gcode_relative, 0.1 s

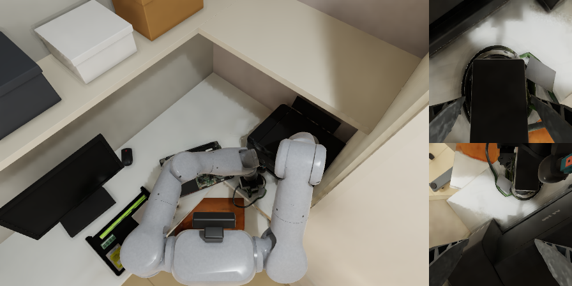R 355 -322 191, 0 0 -100, 98 22 0, 82. L 388 -190 44, 4 -23 -97, -98 -19 0, 82. Camera -105 8 1260, 51 -1 -86, 0 -100 1

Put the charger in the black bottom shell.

T1 G91 G1 X0.0 Y0.0 Z0.0 A0.0 B0.0 C0.0 S82.5
T2 G91 G1 X-0.4 Y-0.2 Z-0.5 A0.0 B0.0 C0.0 S41.9
